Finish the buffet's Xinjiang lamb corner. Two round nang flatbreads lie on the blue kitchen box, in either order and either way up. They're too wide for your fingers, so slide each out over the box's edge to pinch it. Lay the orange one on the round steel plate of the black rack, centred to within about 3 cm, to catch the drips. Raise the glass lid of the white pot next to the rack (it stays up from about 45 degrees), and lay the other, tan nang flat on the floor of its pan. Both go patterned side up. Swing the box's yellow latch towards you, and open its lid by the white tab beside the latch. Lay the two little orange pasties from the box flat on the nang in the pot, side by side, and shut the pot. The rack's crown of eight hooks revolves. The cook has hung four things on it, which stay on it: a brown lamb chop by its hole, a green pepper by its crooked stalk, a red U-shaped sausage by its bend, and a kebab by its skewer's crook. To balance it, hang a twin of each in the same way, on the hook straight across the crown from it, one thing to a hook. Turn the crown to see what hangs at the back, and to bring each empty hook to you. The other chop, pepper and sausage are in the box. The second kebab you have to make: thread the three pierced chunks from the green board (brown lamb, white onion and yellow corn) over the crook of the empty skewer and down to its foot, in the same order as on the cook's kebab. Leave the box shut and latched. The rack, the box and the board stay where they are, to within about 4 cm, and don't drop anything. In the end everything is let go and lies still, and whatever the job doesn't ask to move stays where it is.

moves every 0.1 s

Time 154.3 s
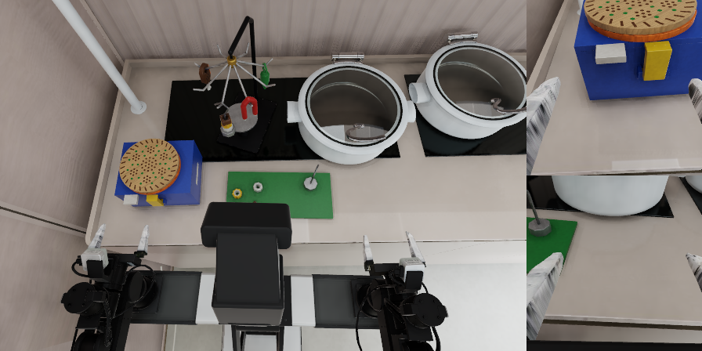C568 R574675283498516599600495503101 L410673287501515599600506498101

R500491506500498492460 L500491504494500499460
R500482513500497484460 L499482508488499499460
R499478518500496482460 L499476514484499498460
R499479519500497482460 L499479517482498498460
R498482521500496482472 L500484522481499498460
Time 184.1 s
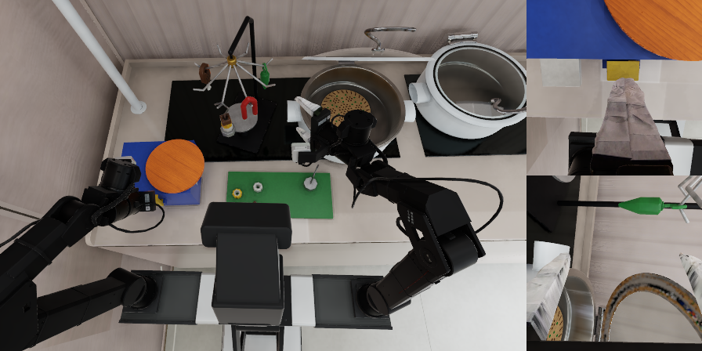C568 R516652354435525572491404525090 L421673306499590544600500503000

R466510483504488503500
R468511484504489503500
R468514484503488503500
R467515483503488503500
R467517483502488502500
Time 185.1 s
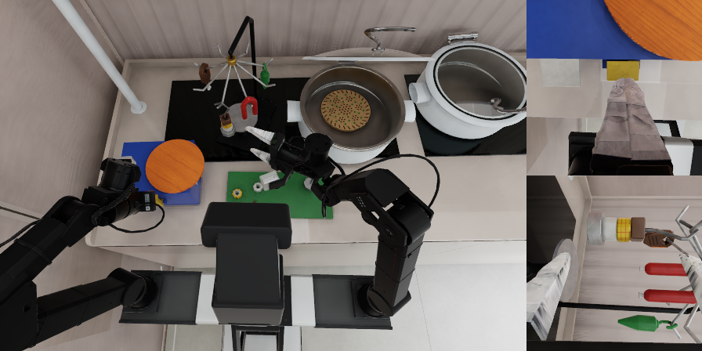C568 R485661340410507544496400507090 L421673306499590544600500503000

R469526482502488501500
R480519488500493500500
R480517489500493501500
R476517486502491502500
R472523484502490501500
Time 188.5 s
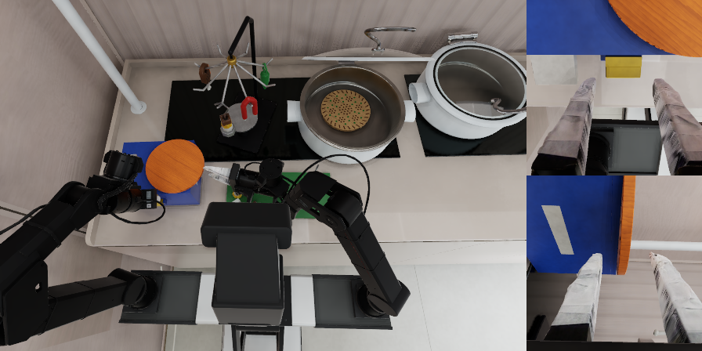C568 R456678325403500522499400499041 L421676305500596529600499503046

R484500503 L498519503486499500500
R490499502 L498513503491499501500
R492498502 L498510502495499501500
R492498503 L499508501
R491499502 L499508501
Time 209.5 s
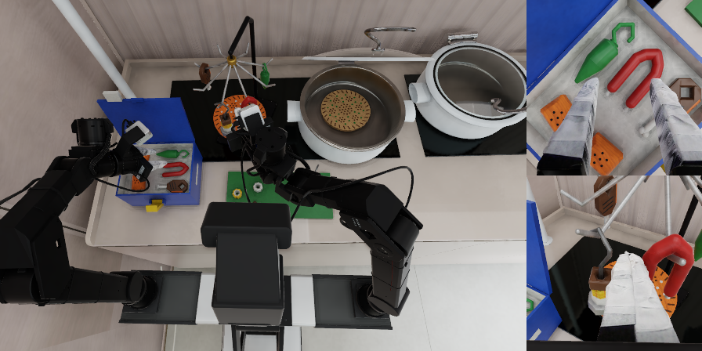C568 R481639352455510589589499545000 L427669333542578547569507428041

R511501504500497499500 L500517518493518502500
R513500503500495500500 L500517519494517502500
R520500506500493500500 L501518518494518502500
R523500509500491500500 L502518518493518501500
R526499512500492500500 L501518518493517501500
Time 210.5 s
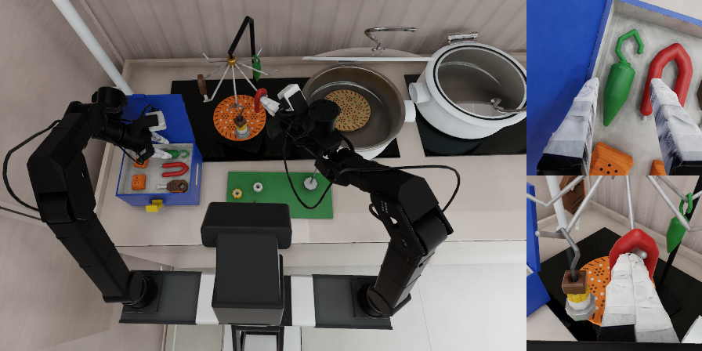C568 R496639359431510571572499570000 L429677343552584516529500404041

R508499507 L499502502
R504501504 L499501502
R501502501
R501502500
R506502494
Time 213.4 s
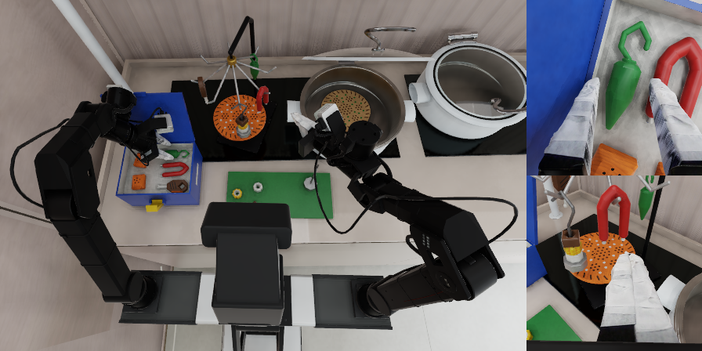C568 R516638346436512576576499565000 L429681343544589514529501404040

R532498497498508498500 L502517501
R533500499497509498500 L501518502
R532501500496509498500 L500516503
R519499500498505499500 L500511504
R516500500498504499500 L500507504
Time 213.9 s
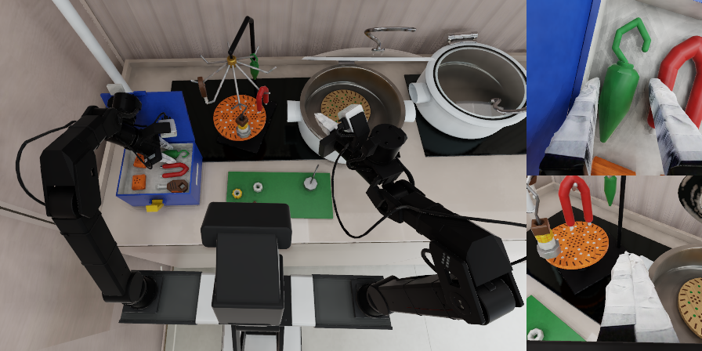C568 R528638346445516582583499556000 L429686343543589513528500404039

R516501500498504499500 L500505504
R516500500499504499500 L500505504
R513500500499504500500 L500505504
R510501500498503500500 L500504504
R509501500498502499500 L500503503
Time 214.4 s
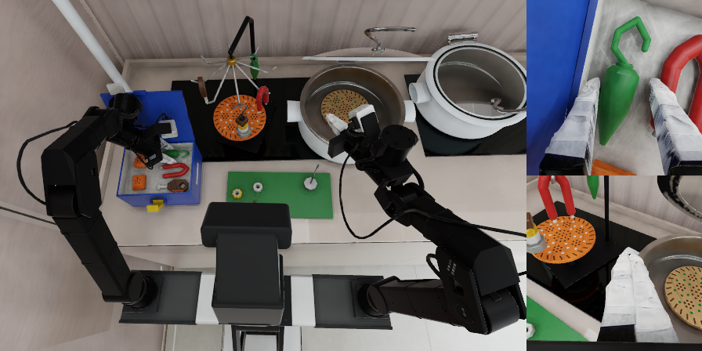C568 R535638346451520585586499551000 L429687343543589512528500404039

R508500500499502499500 L500502503
R508498500500503500500 L500502502
R508498500 L500501502
R506499500
R503501500
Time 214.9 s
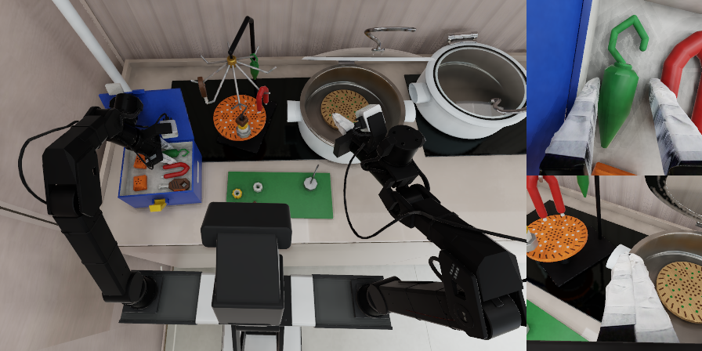C568 R538638346453520586588499548000 L429688343543590512528499404039

hold
hold
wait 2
L500500501500500500473
L500499501500500500473
L501499497499500500484
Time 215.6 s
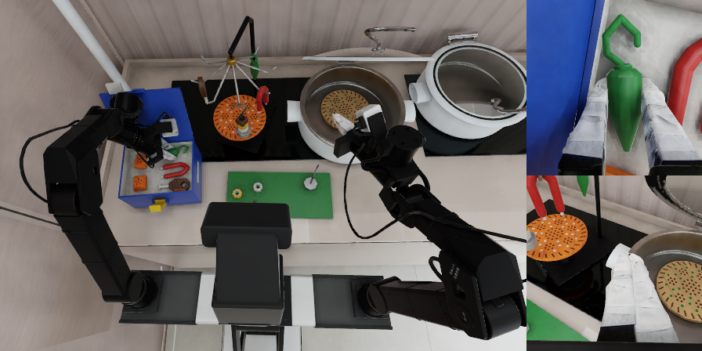C568 R539638346453520586588499548000 L429688345542589514528501404025

L501499495498500500488
L500498496498500500488
L500498496499500500488
hold
hold
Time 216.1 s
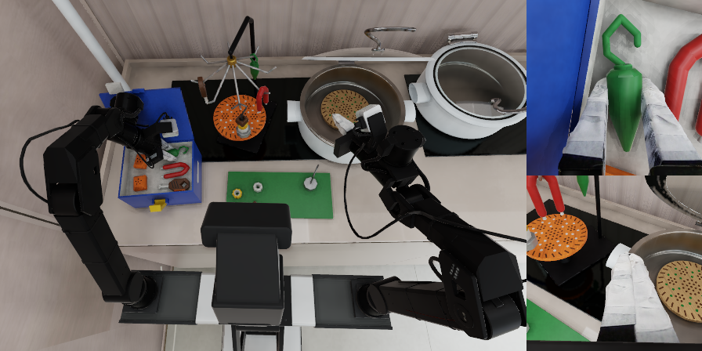C568 R539638346453520586588499548000 L429688344542590513528500404025

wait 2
L500484500
L500469500
L505459503506497495490
L509458502510493491490
L511465498510492489490
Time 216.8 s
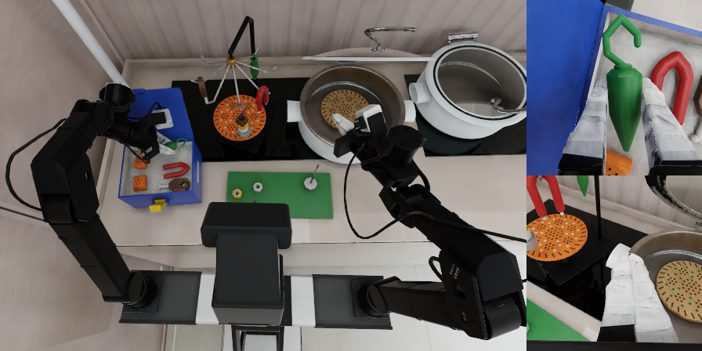C568 R539638346453520586588499548000 L432675344548585519534502406025

L510472496511492489490
L509478496511492489490
L509481495510492489490
L509481495510493490490
L509482495510494491490
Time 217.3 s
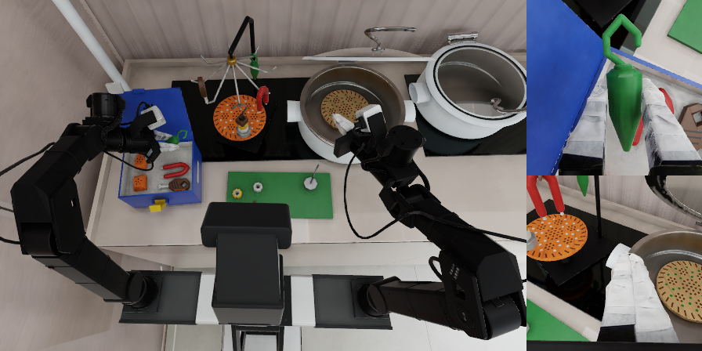C568 R539638346453520586588499548000 L437667343559571538548507413025

L509482495509494491490
L510483494509495491490
L510484494509495492490
L510485494508495492490
L510485495508495492490
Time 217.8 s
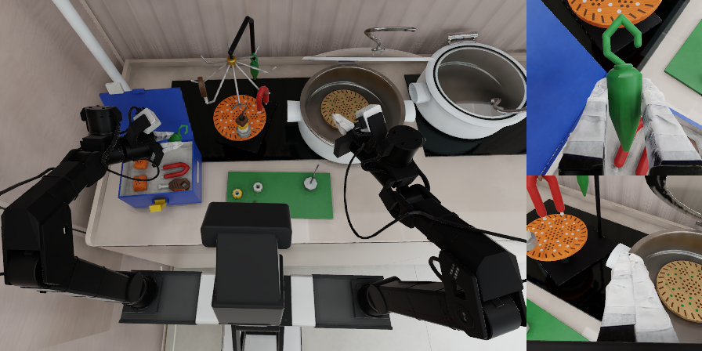C568 R539638346453520586588499548000 L441660342564556553559508420025

L509486495508495492490
L509487495508495492490
L509487495508495492490
L510486495508496492490
L510487495508496492490
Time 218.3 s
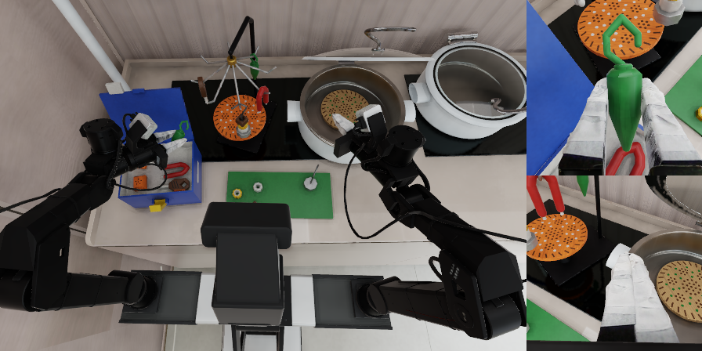C568 R539638346453520586588499548000 L445655341565541564567508426025

L510487495508495492490
L510488494507495492490
L511487494507495491490
L512487495508495491490
L512487495508496491490
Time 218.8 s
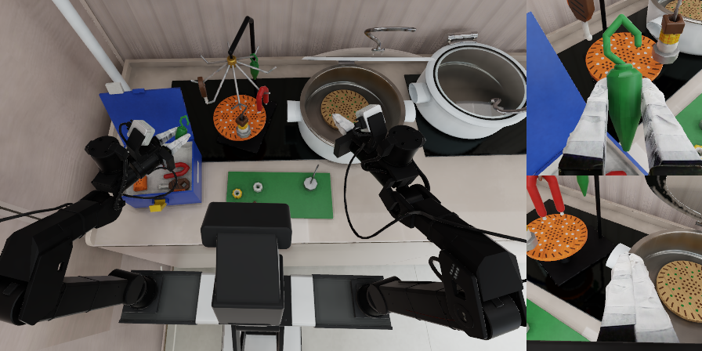C568 R539638346453520586588499548000 L449648340561521576577505437025

L513488495508496491490
L515488499508495491490
L518488502507495491490
L518495506503498494490
L515502508
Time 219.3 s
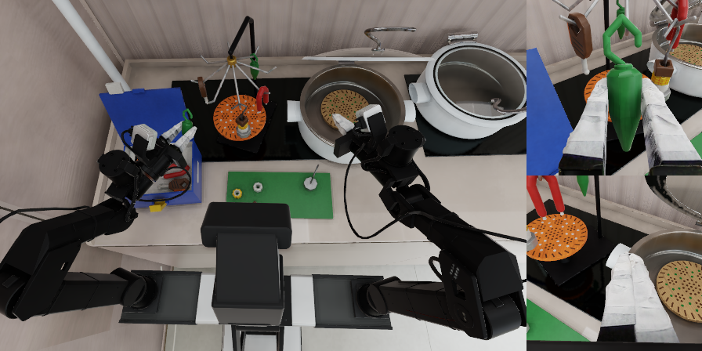C568 R539638346453520586588499548000 L454641341556503583583501444025

L510504509
L507501509
L507501509
L506501509500500500490
L506501509
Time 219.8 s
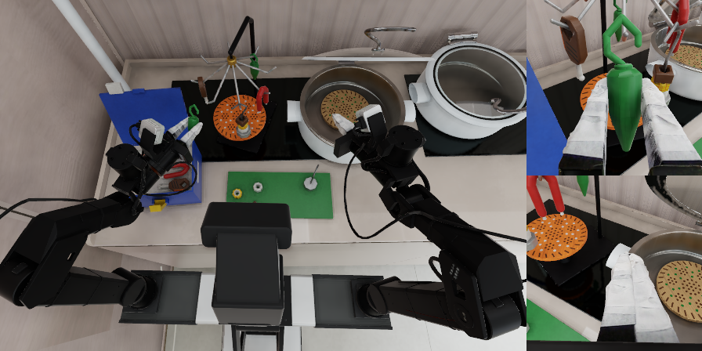C568 R539638346453520586588499548000 L457642344556504583583500444025

L505502507
L504501504
L502501502
L501500502
L501501502
L501501502
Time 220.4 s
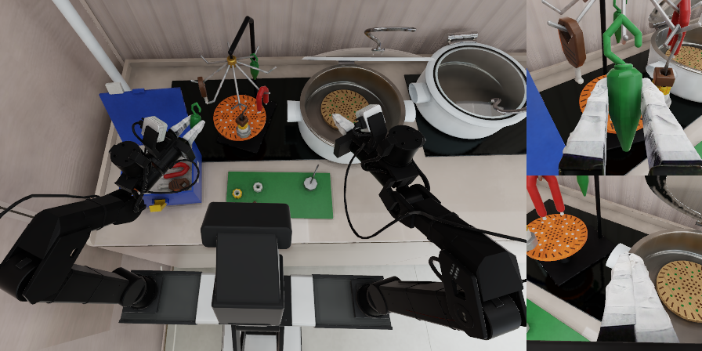C568 R539638346453520586588499548000 L458642345556504583583500444025

hold
hold
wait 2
L505502505
L509504510
L511506513
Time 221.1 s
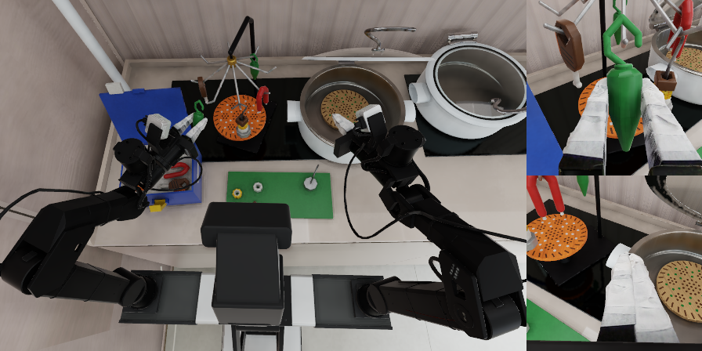C568 R539638346453520586588499548000 L460642348556504583583500444024

L512509514
L510510513
L509511512
L507511510
L506510509
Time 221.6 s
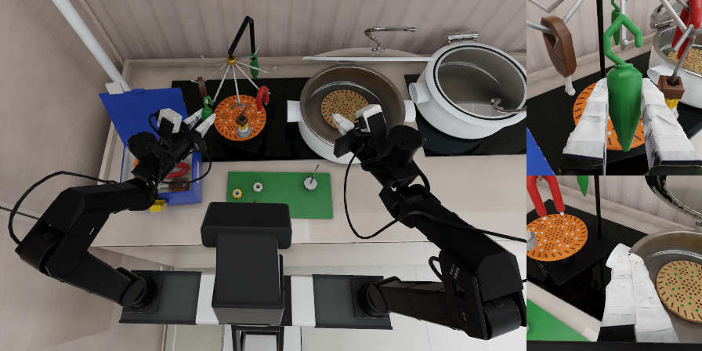C568 R539638346453520586588499548000 L464645352556504582583500444024

L505508507
L504506506
L503505504
L502504503
L501503501
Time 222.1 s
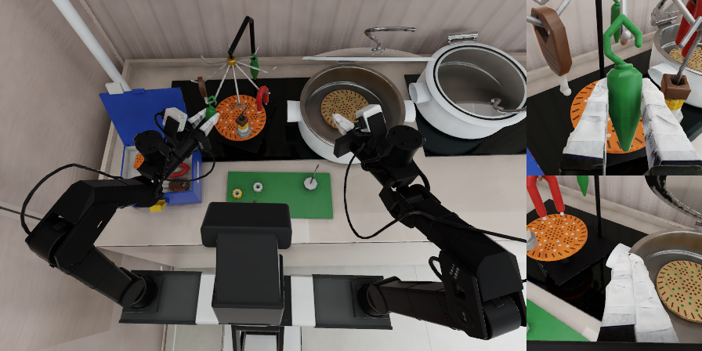C568 R539638346453520586588499548000 L465648355557504582582500443024

L499504499
L498505497
L499505497
L499505498
L499502499
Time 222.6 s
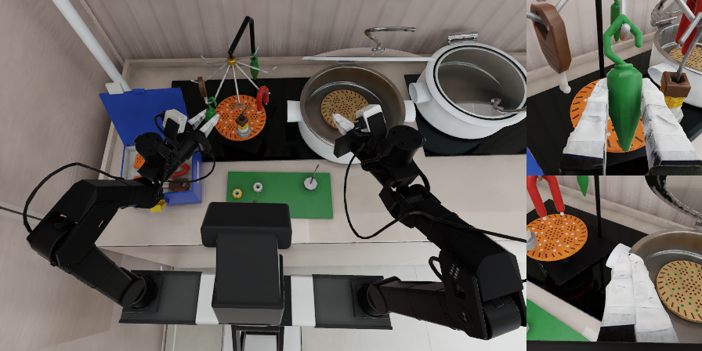C568 R539638346453520586588499548000 L465649354556504582582500443024

hold
hold
hold
hold
hold
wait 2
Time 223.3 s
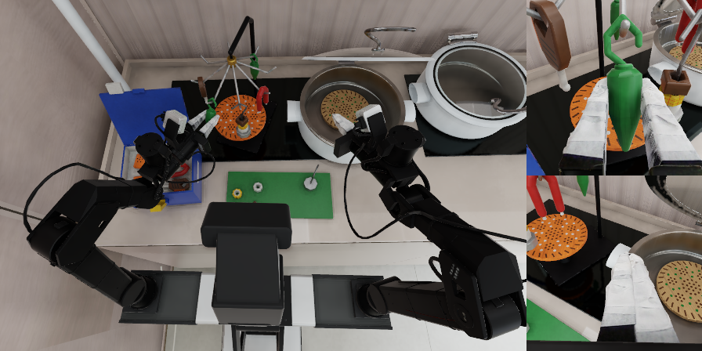C568 R539638346453520586588499548000 L465649354557504582582500443024

L500500500501500500525
L500500500501500499525
L500501500500500500518
L500503501
hold
